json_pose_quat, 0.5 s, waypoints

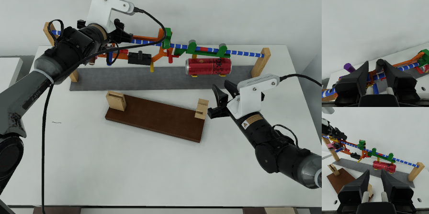R 355 -155 185, 91 33 -25, 34 -94 0, 28. L 533 139 237, 85 -15 -50, -25 -96 -14, 36. Camera -4 -7 705, 50 2 -87, 1 -100 -1
{"right": {"position": [0.355, -0.155, 0.185], "rotation": [0.107, -0.780, -0.138, -0.601], "gripper": 0.028}, "left": {"position": [0.533, 0.139, 0.237], "rotation": [0.004, 0.855, -0.146, 0.498], "gripper": 0.036}}

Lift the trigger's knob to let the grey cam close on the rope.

{"right": {"rotation": [0.109, -0.780, -0.138, -0.601]}, "left": {"position": [0.531, 0.131, 0.236], "rotation": [-0.004, 0.851, -0.171, 0.497], "gripper": 0.038}}
